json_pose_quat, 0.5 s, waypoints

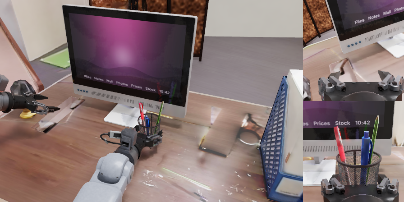R 622 -134 43, 94 24 -24, 25 -97 0, 81. L 457 241 96, 86 -1 -50, -9 -99 -14, 89. Camera 53 -554 637, 67 50 -55, 59 -80 0
{"right": {"position": [0.622, -0.134, 0.043], "rotation": [0.078, -0.780, -0.099, -0.613], "gripper": 0.081}, "left": {"position": [0.457, 0.241, 0.096], "rotation": [0.039, -0.864, 0.074, -0.496], "gripper": 0.089}}

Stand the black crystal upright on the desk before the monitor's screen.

{"right": {"position": [0.621, -0.133, 0.043], "rotation": [0.079, -0.780, -0.099, -0.613], "gripper": 0.076}, "left": {"position": [0.368, 0.297, 0.059], "rotation": [0.070, -0.816, -0.056, -0.571], "gripper": 0.090}}
